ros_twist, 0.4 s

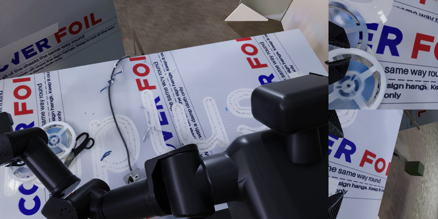R 375 -449 185, 76 29 -58, 36 -93 0, 95. L 344 746 62, 38 13 -92, 20 -98 -5, 21. Camera -60 288 1009, 42 -10 -90, -23 -97 0

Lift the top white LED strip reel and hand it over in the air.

right_twist: {linear: {x: 0.000, y: 0.000, z: 0.000}, angular: {x: 0.00, y: 0.00, z: 0.00}}
right_gripper: {position: 0.095}
left_twist: {linear: {x: 0.000, y: 0.012, z: -0.024}, angular: {x: -0.01, y: -0.08, z: 0.00}}
left_gripper: {position: 0.022}
